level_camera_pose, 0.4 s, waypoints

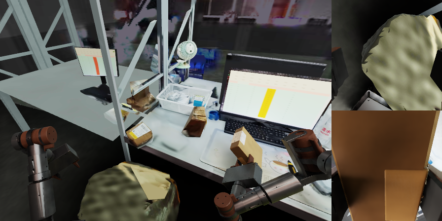R 365 596 484, 51 1 86, -57 75 33, 49. L -442 612 441, 1 95 31, 76 -21 61, 72. Base. Camera 721, 0 55 83, 100 1 0
R591649371551501586443575533049 L389653360501595531576479561072 B500500500

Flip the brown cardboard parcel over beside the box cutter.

R595652372551510586456588516043
